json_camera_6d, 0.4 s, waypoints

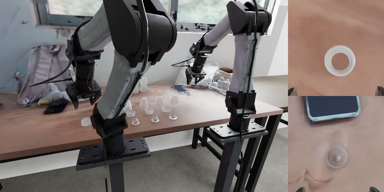R 296 -85 887, -6 71 71, 99 -5 14, 48. L -238 32 565, -29 74 61, 74 -23 63, 60. Camera 324, 0 -94 -34
{"right": {"position": [0.296, -0.085, 0.887], "rotation": [-0.134, -0.707, 0.694, 0.989, -0.055, 0.135], "gripper": 0.048}, "left": {"position": [-0.238, 0.032, 0.565], "rotation": [-0.607, -0.635, 0.478, 0.740, -0.233, 0.631], "gripper": 0.060}}

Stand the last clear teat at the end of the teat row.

{"right": {"position": [0.293, -0.014, 0.936], "rotation": [-0.133, -0.703, 0.699, 0.989, -0.051, 0.137], "gripper": 0.048}, "left": {"position": [-0.238, 0.032, 0.565], "rotation": [-0.608, -0.634, 0.479, 0.740, -0.233, 0.631], "gripper": 0.060}}
